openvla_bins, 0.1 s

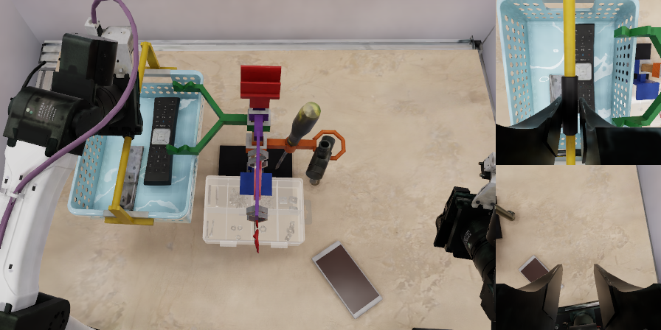R 338 92 744, 13 -41 90, 99 14 -8, 42. L -196 -80 772, 9 -25 96, 100 4 -8, 18. Camera 983, -2 -40 -92

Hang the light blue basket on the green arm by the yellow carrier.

128 128 128 128 128 128 119 139 123 127 129 129 129 0
